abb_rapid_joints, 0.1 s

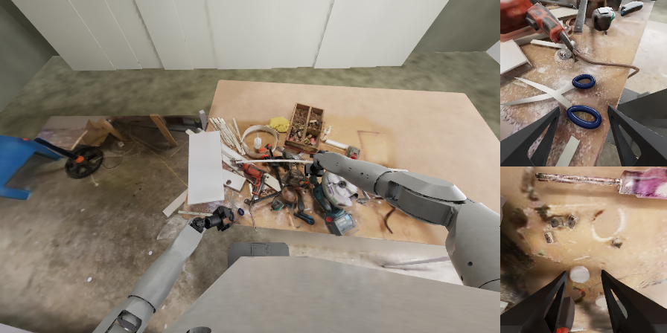R joints -47 -35 91 49 -115 -42 -26, 562 -313 13, -1 1 -100, -13 -99 -1, 55. L joints -19 30 -21 -81 -5 -8 38, 315 171 15, 31 -71 -63, -92 -40 0, 76. Torso joints -30. Base. Camera 163 58 949, 44 1 -90, 0 -100 -1
T_ROB_R: MoveAbsJ [-46.6,-35.0,91.3,49.3,-114.7,-41.5,-25.8], vmax, fine, tool0;
T_ROB_R: g_MoveTo 54.7;
T_ROB_L: MoveAbsJ [-18.7,30.4,-21.2,-80.6,-5.3,-7.8,37.9], vmax, fine, tool0;
T_ROB_L: g_MoveTo 76.2;
Set_torso [-30.0];
Set_base [0.0,0.0,0.0];

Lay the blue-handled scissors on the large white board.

T_ROB_R: g_MoveTo 14.6;
T_ROB_L: g_MoveTo 36.9;
Set_base [0.0,0.1,0.0];
